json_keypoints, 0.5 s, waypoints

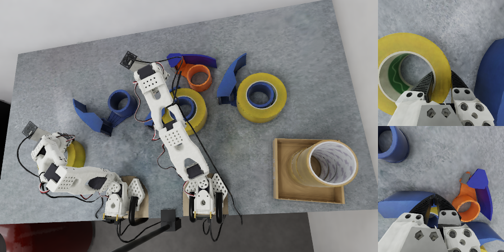R 284 -16 84, 25 8 -96, 77 -61 15, 0. L 140 299 38, 22 24 -95, 81 -59 3, 24. Camera -19 -200 700, 26 18 -95, -4 -98 -19
{"right": {"points": [253.9, -26.0, 199.5, 276.7, -9.9, 82.3, 292.2, -22.2, 85.4]}, "left": {"points": [114.3, 269.9, 151.7, 158.2, 286.3, 39.0, 122.4, 312.2, 37.5]}}

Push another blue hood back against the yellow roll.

{"right": {"points": [277.7, -132.5, 209.5, 325.6, -124.7, 99.3, 334.8, -141.9, 103.9]}, "left": {"points": [121.9, 276.0, 190.2, 147.7, 287.0, 73.1, 131.7, 299.0, 72.4]}}
